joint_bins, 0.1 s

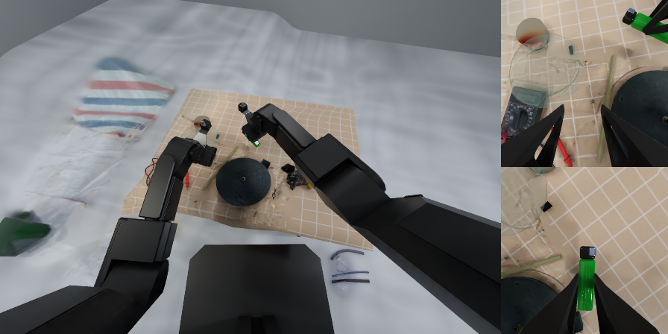R joints -41 -2 37 -49 -21 12 62, 671 16 57, 29 25 -92, 65 -76 0, 23. L joints 11 -9 -7 90 8 -16 -67, 577 183 73, 52 -13 -85, -37 -92 -9, 55. Torso joints 140. Base. Camera 215 26 592, 50 -1 -86, -1 -100 0

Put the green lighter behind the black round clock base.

128 128 128 136 129 128 123 25 133 130 124 123 136 122 113 113 128 128 128 128
